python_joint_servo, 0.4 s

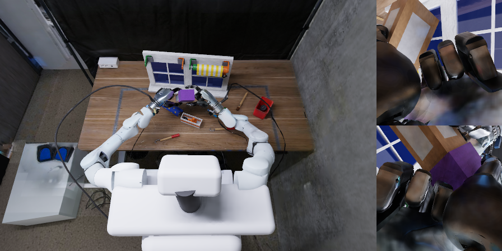R joints -8 -29 -88 -41 8 69 -36, 560 26 238, -4 100 -7, -89 -7 -45, 82, tips -34 -116 246, -32 -214 246, -5 -142 145, 20 -138 143, 37 -147 131. L joints 37 55 44 -100 22 -8 12, 587 70 178, 27 -68 -69, 92 -2 39, 50, tips -46 138 233, -48 201 231, -20 155 132, 0 156 130, 15 166 116. Camera -180 -10 1308, 46 2 -89, 2 -100 -2
right.servo_j([-0.143, -0.499, -1.528, -0.709, 0.146, 1.199, -0.629])
right.gripper.move(0.082)
right.move_thumb(-0.034, -0.116, 0.246)
right.move_index(-0.032, -0.214, 0.246)
right.move_middle(-0.005, -0.142, 0.145)
right.move_ring(0.020, -0.138, 0.143)
right.move_little(0.037, -0.147, 0.131)
left.servo_j([0.643, 0.965, 0.762, -1.748, 0.377, -0.142, 0.213])
left.gripper.move(0.050)
left.move_thumb(-0.046, 0.138, 0.233)
left.move_index(-0.048, 0.201, 0.231)
left.move_middle(-0.020, 0.155, 0.132)
left.move_ring(0.000, 0.156, 0.130)
left.move_little(0.015, 0.166, 0.116)

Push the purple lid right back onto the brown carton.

right.servo_j([-0.144, -0.516, -1.529, -0.655, 0.174, 1.270, -0.603])
right.gripper.move(0.084)
right.move_index(-0.032, -0.213, 0.246)
right.move_ring(0.021, -0.138, 0.143)
left.gripper.move(0.030)
left.move_thumb(-0.046, 0.137, 0.233)
left.move_index(-0.049, 0.202, 0.231)
